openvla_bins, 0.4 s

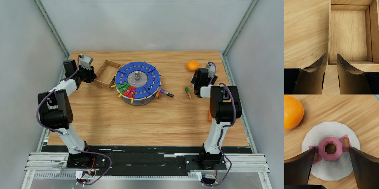R 392 -84 1100, 45 -40 80, 86 43 -27, 76. L -303 -119 1058, 36 -40 84, 91 33 -24, 22. Camera 941, -2 -50 -86

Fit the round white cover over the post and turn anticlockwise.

128 128 128 128 128 128 221 128 128 128 128 128 128 67
